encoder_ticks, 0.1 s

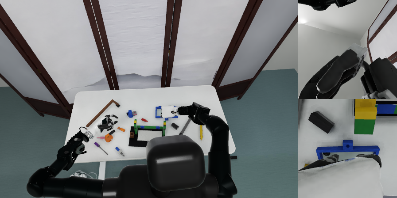R joints 89 -12 -41 48 -107 -30 25, 512 -104 76, 23 -11 -97, 11 99 -9, 37, tips -18 137 187, -13 184 188, -25 143 149, -46 148 144, -68 151 138. L joints -31 71 -31 -98 8 -16 -15, 393 214 267, 14 -90 41, 94 0 -33, 26, tips 44 118 189, 45 183 194, 49 130 148, 69 134 140, 89 138 129. Camera -104 41 1182, 57 -2 -82, -4 -100 -1
3059,1906,1587,2594,835,1708,2337,37,-18,137,187,-13,184,188,-25,143,149,-46,148,144,-68,151,138,1700,2851,1693,934,2133,1870,1882,26,44,118,189,45,183,194,49,130,148,69,134,140,89,138,129

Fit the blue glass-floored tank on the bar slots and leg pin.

3029,1926,1584,2553,829,1687,2347,43,-18,137,187,-13,184,188,-25,143,149,-46,148,144,-68,151,138,1700,2851,1693,934,2133,1870,1882,30,44,118,189,45,183,194,49,130,148,69,134,140,89,138,129
